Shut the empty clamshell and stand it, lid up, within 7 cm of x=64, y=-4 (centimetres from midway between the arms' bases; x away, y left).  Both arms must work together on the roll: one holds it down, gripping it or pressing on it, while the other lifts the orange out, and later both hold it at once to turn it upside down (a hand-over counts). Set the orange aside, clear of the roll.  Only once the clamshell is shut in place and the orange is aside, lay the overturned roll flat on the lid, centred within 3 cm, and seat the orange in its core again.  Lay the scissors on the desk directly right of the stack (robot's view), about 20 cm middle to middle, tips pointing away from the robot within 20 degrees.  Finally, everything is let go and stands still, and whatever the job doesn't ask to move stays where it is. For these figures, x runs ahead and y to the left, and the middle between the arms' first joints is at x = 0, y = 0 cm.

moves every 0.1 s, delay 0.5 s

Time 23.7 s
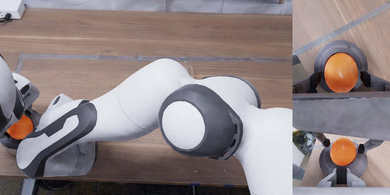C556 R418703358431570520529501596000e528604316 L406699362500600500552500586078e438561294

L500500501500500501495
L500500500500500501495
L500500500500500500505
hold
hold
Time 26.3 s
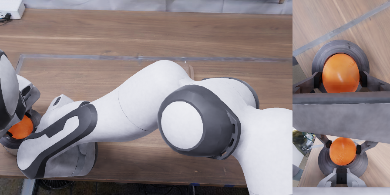C556 R418703358431569521529500596000e528605317 L406699362500600500553500585067e438561293

R501505499 L518506553499526500500
R501505499 L517504553500526500500
R509498497 L515498551500526500500
R516492495 L515500549500527500500
R533485496495502503540 L512514539499526500500
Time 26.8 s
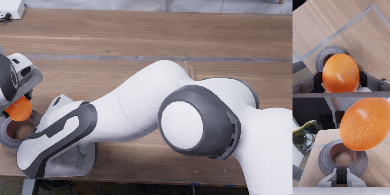C556 R418703358431569521529500596000e528605317 L411685374500600500572500569067e438559289

R541480499489503506540 L507525528499525500500
R551483504483504510540 L500533512500521500500
R553488506479505512533 L499533505501517500500
R552489506479505514517 L499526500501511500500
R551489504479505514506 L499518501501506501500
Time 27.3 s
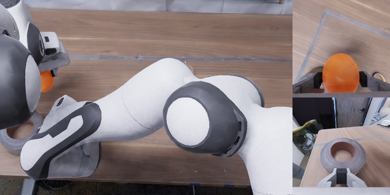C556 R423701357431569520531503595009e537604319 L422688400500600500597500524067e441568304

R550487504479505513500 L499510502
R551487504479505513500 L499509501
R552487505479506513500 L498505501
R551487505479506513500
R551488505479505513500
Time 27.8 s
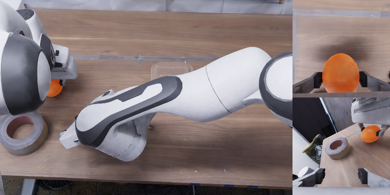C556 R450694360418557505535544583065e575610324 L422703402500600500600500497067e440577314

R550487506479505513500e552518466
R551487506478506513500e548517463
R551488504479506512500
R550489505480505512500
R548489506480505512500
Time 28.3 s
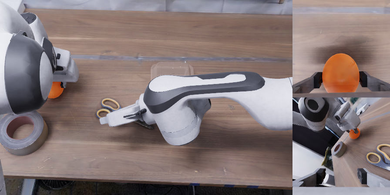C556 R475689362407537498529577557063e608620315 L422705403500600500600500496067e440579315

R540491505483504510500
R533493504486504508500
R520494502490502505500
R513496501493501504500e503491494
R505498500497500502500e500491500
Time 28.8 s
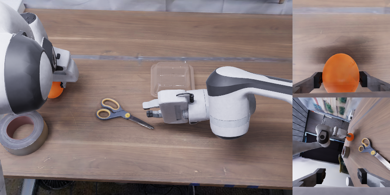C556 R505682366400510500509598516063e630627295 L422705403500600500600500496067e440579315

hold
hold
hold
hold
hold
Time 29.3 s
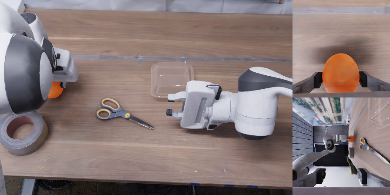C556 R517680367400499504499600500063e636627286 L422705403500600500600500496067e440579315

L500500500500500500514
L500500500500500500511
L500500500500500500509
hold
hold
hold
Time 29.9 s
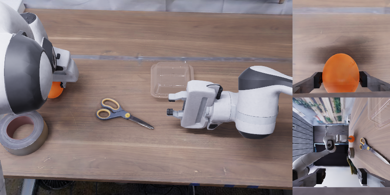C556 R516680367400499503499600500063e635626287 L422705403500600500600500496069e440579315

L501490500
L500480500
L500470489499500500485
L499469478499500500485
L499485457500500500495
L498499443500500500508
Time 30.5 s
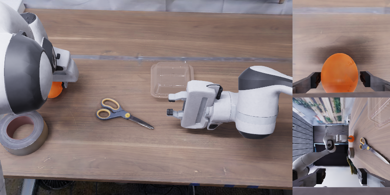C556 R516680367400499503499600500063e635625287 L422704403500600501600500496077e440577313

L497508437
L497503441
L498500453
L498501460
L499502475
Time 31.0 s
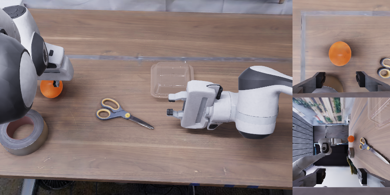C556 R516680367400499503499600500063e635625287 L421694387500600499600500496060e439567302

L499501483
L499500494
hold
hold
hold
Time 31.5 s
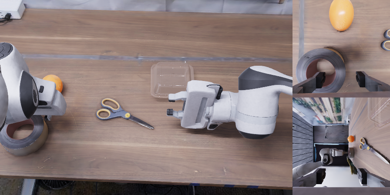C556 R516680367400499503499600500063e635625287 L419696363500600500600500496060e437559290

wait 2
L499512500
L498522500
L498520501
L500514502
L501510501
L500514500
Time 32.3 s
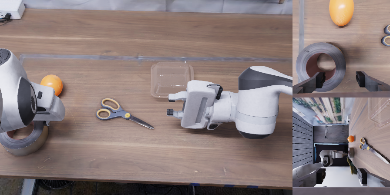C556 R516680367400499503499600500063e635625287 L419696361500600500600500496060e437559290

L500513501
L500506502
L500504501
L500506500
L500509500
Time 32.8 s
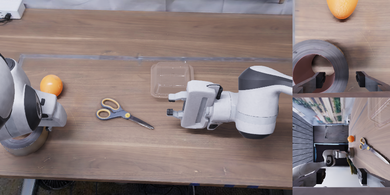C556 R516680367400499503499600500063e635625287 L418706361500600499600500496060e437562296

L500509501
L500507501
L500503501500499499460
L500501500500499500460
L499500500500500500460
